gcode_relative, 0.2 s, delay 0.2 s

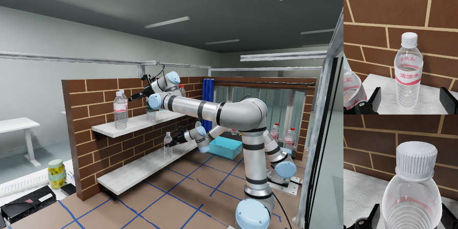R 745 9 226, 83 36 -42, 39 -92 0, 88. L 748 323 617, 87 25 -42, 27 -96 0, 88. Camera -125 1032 774, 61 -76 -22, -78 -62 0

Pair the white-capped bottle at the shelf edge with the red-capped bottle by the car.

G4 P0
